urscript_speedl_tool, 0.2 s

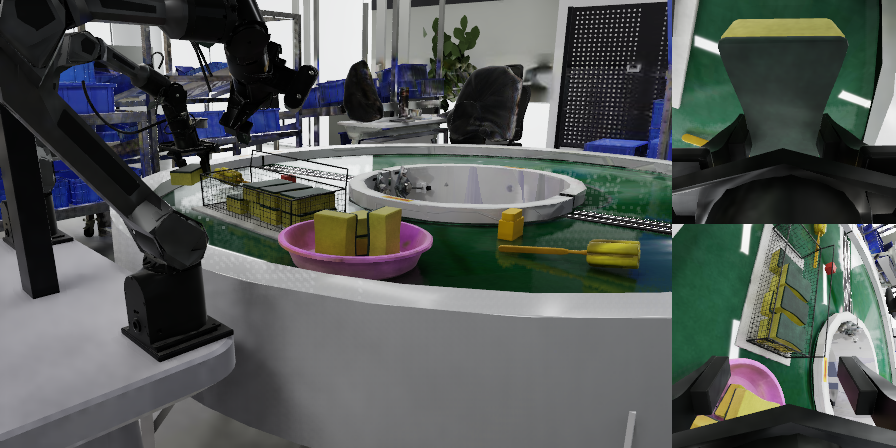R -128 60 957, -4 56 83, 38 -76 53, 85. L -371 248 1517, 13 93 35, -96 3 29, 49. Camera 327, 0 25 97, 100 0 0

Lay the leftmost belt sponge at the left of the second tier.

speedl(in_tool([-0.081, -0.031, 0.036, 0.62, -0.04, -1.37]), a=5) # right
rq_move(2) # right
speedl(in_tool([-0.007, -0.238, -0.155, 0.62, 0.04, 0.38]), a=5) # left
rq_move(148) # left
